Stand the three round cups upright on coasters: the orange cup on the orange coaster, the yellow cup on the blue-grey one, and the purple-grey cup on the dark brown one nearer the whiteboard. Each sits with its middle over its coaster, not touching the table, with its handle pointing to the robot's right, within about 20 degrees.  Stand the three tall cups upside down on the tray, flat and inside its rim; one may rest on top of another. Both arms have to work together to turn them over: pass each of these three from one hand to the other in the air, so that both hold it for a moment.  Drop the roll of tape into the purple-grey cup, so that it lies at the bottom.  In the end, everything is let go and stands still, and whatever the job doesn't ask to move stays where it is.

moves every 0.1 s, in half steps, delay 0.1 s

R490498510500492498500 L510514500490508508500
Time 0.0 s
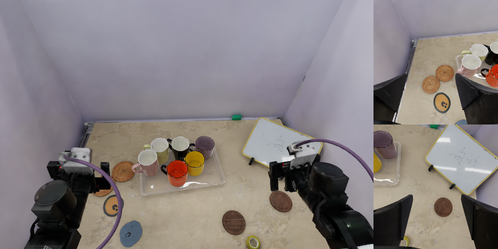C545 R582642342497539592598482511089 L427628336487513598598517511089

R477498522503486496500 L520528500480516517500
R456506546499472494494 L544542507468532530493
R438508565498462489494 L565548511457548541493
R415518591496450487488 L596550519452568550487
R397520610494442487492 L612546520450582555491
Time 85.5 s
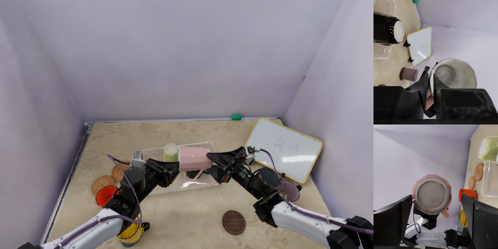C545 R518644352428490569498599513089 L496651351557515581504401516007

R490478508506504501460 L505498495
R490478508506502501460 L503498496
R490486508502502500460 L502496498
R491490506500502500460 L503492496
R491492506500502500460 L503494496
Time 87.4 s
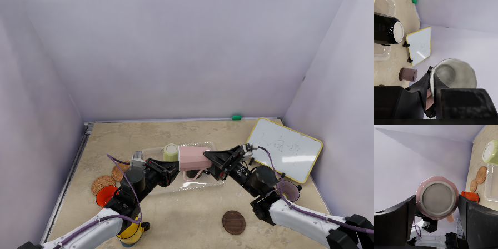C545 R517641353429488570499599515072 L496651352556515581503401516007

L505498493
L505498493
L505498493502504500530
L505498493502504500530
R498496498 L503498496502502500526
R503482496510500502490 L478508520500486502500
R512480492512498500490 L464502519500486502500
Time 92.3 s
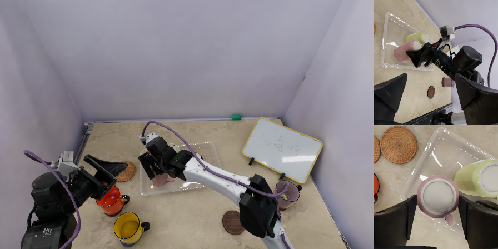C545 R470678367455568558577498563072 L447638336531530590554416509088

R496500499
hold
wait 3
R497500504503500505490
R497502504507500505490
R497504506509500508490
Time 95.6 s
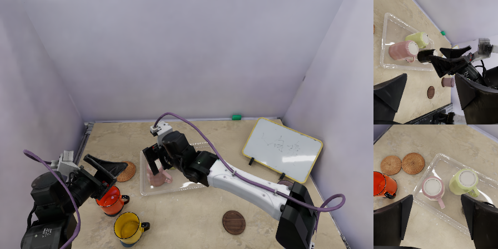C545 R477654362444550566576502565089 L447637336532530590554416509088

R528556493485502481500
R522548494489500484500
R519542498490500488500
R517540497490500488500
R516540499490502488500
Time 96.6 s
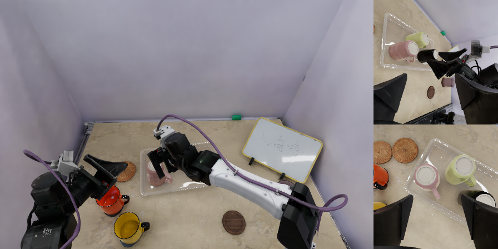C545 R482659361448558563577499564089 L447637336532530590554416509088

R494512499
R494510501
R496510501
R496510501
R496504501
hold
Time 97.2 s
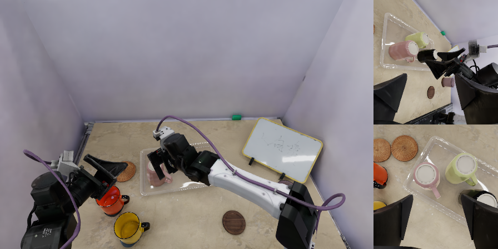C545 R481661361449559562577499564089 L447637336532530590554416509088

R498496500
R498496500
R498496500
R498496500
R498496500
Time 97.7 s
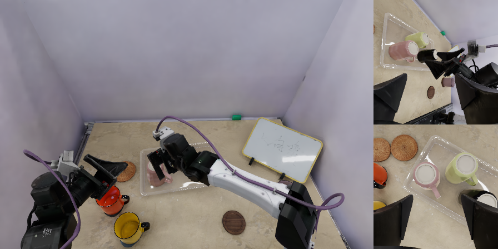C545 R481661361449559562577499564089 L447637336532530590554416509088

R498496500
R498496500
R498496500
R498496502
R500496502
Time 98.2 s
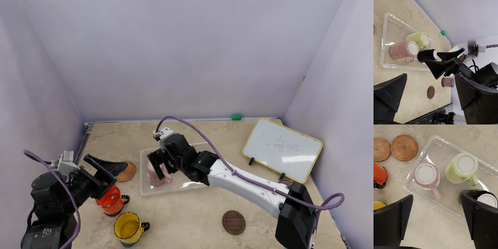C545 R481661361449559562577499564089 L447637336532530590554416509088

R500496502
hold
R498496500
R498496502
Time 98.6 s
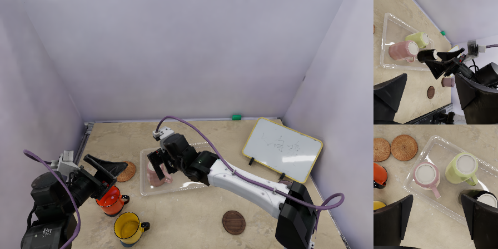C545 R481661361449559562577499564089 L447637336532530590554416509088

R500496502
done
